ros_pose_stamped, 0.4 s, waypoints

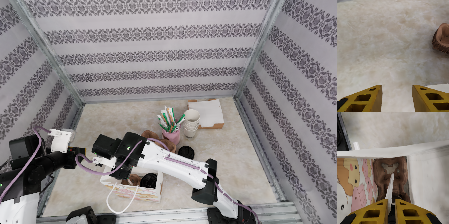R 154 142 237, 9 34 -94, 96 -27 0, 5. L 219 306 296, 69 -13 -71, -18 -98 0, 30. Camera -65 -38 849, 63 -2 -77, -5 -100 -2
right_pose: {position: {x: 0.1542, y: 0.1417, z: 0.2369}, orientation: {x: -0.783, y: -0.596, z: -0.141, w: 0.108}}
right_gripper: {position: 0.0047}
left_pose: {position: {x: 0.2195, y: 0.3063, z: 0.2955}, orientation: {x: 0.922, y: -0.081, z: 0.376, w: 0.035}}
left_gripper: {position: 0.0305}

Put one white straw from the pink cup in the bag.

right_pose: {position: {x: 0.1544, y: 0.1426, z: 0.2395}, orientation: {x: -0.782, y: -0.596, z: -0.144, w: 0.111}}
right_gripper: {position: 0.0165}
left_pose: {position: {x: 0.2195, y: 0.3062, z: 0.2958}, orientation: {x: 0.922, y: -0.081, z: 0.376, w: 0.035}}
left_gripper: {position: 0.0306}
